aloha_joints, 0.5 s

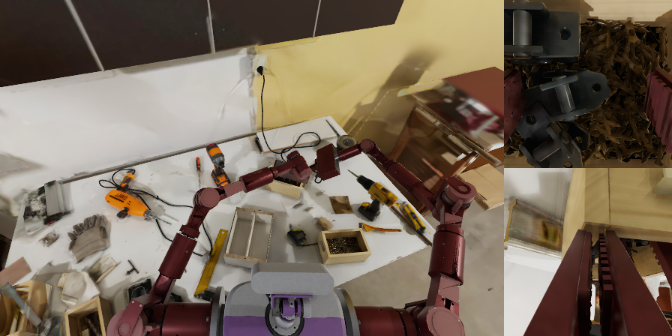R joints 6 62 -13 -53 146 65 107, 662 -174 104, 7 74 -67, -100 10 1, 3. L joints -19 111 23 -44 -110 68 -43, 636 -105 65, 33 -11 -94, -33 -94 0, 58. Camera -104 72 1037, 64 1 -77, 2 -100 0
[-0.334, 1.938, 0.408, -0.762, -1.927, 1.188, -0.747, 0.64, 0.098, 1.085, -0.224, -0.918, 2.547, 1.140, 1.868, 0.03]

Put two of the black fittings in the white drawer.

[-0.322, 1.918, 0.378, -0.777, -1.887, 1.194, -0.752, 0.64, 0.098, 1.085, -0.224, -0.918, 2.547, 1.140, 1.868, 0.03]
